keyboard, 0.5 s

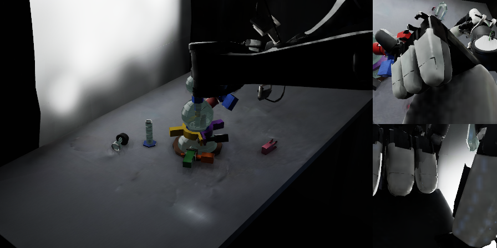R 149 697 1422, -81 57 7, -6 4 -100, 28, tips 43 101 69, 46 46 74, 27 74 5, 40 74 -9, 51 73 -27. L 104 489 1108, -81 58 -6, 21 40 89, 30, tips 36 -101 69, 35 -45 71, 12 -75 5, 24 -76 -10, 38 -77 -26. Camera 737, 0 51 86, 100 0 0

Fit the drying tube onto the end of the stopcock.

R> a38 r4 w26 k1 e2 j3 z6 L> z5
